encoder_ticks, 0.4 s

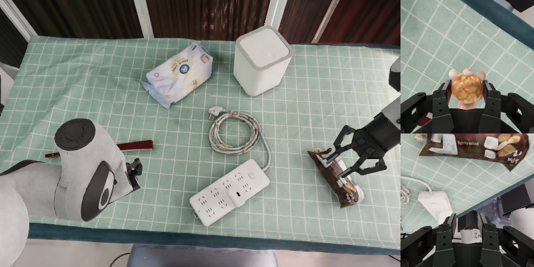R joints -33 21 6 -115 20 93 -24, 415 -361 147, -41 61 -68, -83 -55 0, 34. L joints 12 -2 -20 -158 -2 157 99, 383 197 76, -1 0 -100, -50 87 0, 45. Camera 182 -33 863, 41 3 -91, 2 -100 -2
1676,2292,2119,745,2270,3106,1781,34,2182,2031,1822,245,2028,3832,3172,45

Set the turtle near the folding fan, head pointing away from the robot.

1676,2292,2119,745,2270,3106,1781,34,2192,1987,1870,185,2004,3849,3451,5
